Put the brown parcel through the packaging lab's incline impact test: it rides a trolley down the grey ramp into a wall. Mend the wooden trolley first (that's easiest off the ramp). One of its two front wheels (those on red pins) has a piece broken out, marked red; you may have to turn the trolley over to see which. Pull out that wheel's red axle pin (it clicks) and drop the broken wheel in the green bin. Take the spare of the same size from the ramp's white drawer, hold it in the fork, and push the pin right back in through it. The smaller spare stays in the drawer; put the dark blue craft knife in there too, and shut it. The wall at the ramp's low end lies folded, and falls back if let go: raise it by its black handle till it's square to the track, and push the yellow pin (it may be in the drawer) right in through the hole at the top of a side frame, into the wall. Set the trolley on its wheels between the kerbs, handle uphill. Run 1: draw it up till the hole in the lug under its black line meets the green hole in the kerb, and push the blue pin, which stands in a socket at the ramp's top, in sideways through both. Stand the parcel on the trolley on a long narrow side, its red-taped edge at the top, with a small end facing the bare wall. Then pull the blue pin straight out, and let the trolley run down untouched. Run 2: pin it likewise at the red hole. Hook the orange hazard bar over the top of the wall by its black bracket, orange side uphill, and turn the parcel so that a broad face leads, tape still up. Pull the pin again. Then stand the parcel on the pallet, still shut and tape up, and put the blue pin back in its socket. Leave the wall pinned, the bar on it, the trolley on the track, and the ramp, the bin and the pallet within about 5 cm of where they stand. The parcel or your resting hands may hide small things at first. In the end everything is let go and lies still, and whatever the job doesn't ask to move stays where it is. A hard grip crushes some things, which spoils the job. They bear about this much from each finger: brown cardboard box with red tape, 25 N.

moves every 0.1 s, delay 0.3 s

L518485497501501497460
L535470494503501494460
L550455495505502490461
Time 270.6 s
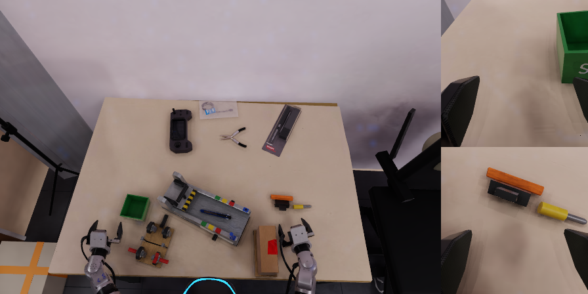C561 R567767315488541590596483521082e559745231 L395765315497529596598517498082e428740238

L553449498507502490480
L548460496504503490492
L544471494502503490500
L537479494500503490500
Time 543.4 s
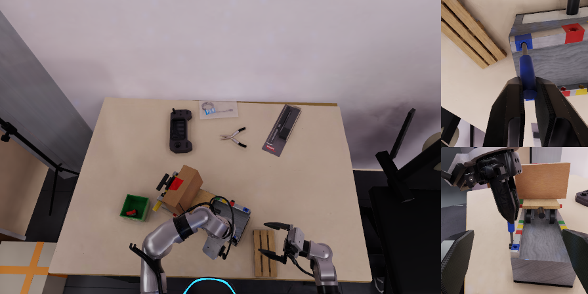C561 R534727293405507529530509595078e575722235 L511739299528595511422516561012e459699283

L501500505502499497490
L500500506502499497490
L499501505
L499503503
L498505502
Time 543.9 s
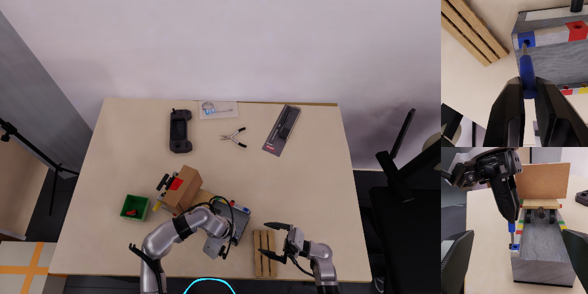C561 R534727293405507529530509595078e575722235 L512739299531594511423518561012e459699283

L498506502
L499507501
L500507501
L500507501
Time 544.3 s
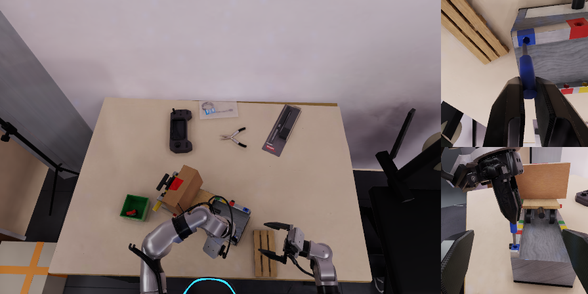C561 R534727293405507529530509595078e575722235 L512739300532594512423518561012e459700283

L500508501
L500509501
L500507501
L501507500
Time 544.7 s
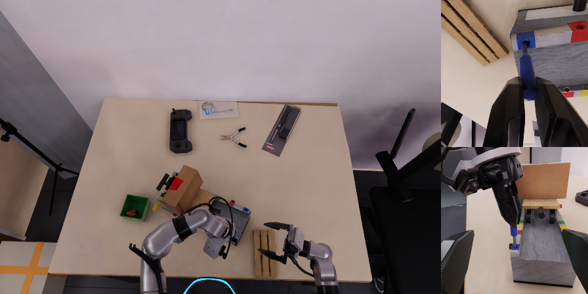C561 R534727293405507529530509595078e575722235 L512741300532594512423518561012e459701283

L501508500
L501508500
L501508500
L501509500
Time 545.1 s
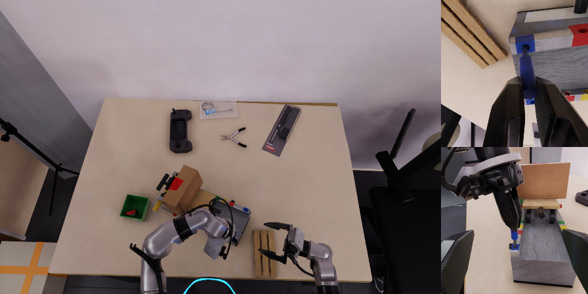C561 R534727293405507529530509595078e575722235 L513743300532594512422518560012e459702283

L501508500
L501508501
L501508500
L501507500
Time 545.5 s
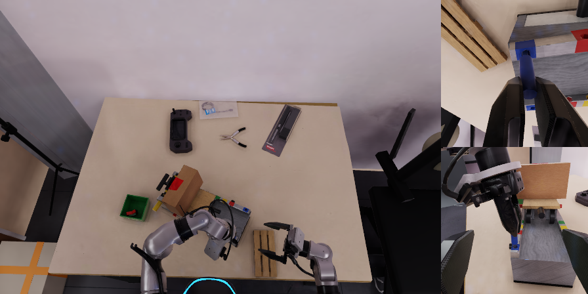C561 R534727293405507529530509595078e575722235 L513746300531594512422518560012e459704283

L500504500
L500502501
hold
hold
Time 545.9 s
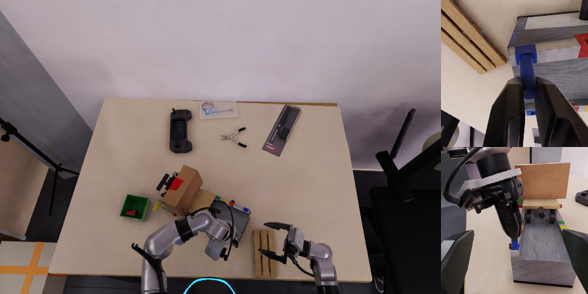C561 R534727293405507529530509595078e575722235 L513748300531594512422518560012e459705283

L500501500500500500516
L500501500500500500516
L500501500500500500513
hold
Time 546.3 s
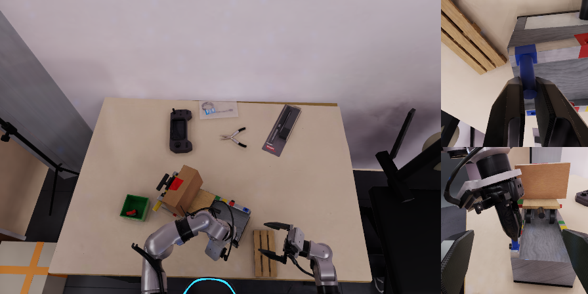C561 R534727293405507529530509595078e575722235 L513748300532594512422518561012e459705283

hold
hold
hold
L495485498
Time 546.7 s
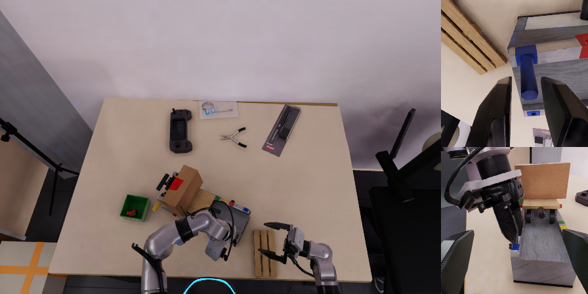C561 R534727293405507529530509595078e575722235 L513748300532594512423518561026e459705283

L491470495
L492467490495501495540
L496475486491502490540
L500484486487502485539
L503487485486502482520
L504489485485502481509
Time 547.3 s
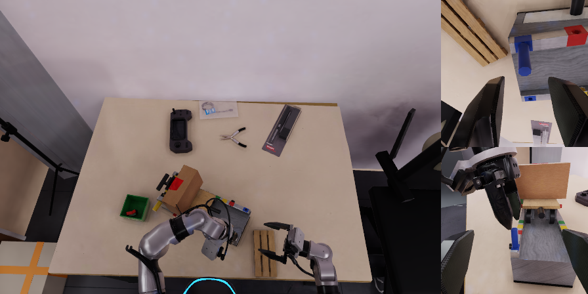C561 R534727293405507529530509595078e575722235 L511740299534593511423521560048e456701283

L503488487485502481500
L504487486485503481500
L504487487486502481500
L503486487486502480500
